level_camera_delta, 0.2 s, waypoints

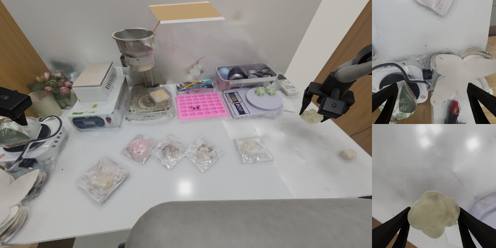R 407 333 358, 1 100 -1, -83 1 55, 57. L -379 243 196, 0 100 -1, -2 -1 -100, 88. Base. Camera 427, 0 72 69, 100 0 0

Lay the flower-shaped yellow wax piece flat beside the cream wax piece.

R532533409502501499493 L500501499499500500501 B500500500
